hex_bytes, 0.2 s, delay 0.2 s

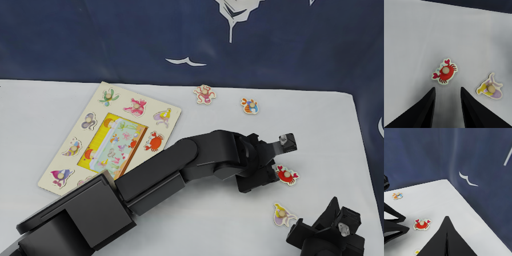R 243 598 172, 44 26 86, 89 0 -45, 0. L 167 693 269, 68 73 8, 14 -3 -99, 34. Camera 747, 0 88 47, 100 0 0

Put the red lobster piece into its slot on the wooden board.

800800800800800800FFF8017FD7FA80E8037F3A62
